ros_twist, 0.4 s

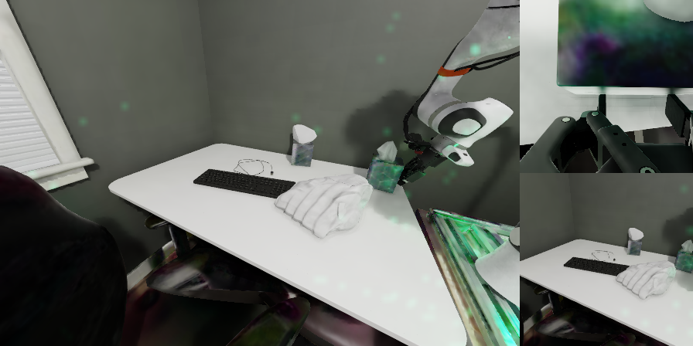R 421 158 47, 12 42 -90, 99 -6 10, 59. Camera -443 351 390, 77 46 -44, 51 -86 1

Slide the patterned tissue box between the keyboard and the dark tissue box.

twist: {linear: {x: 0.023, y: 0.100, z: 0.000}, angular: {x: 0.01, y: -0.20, z: 0.38}}
gripper: {position: 0.059}
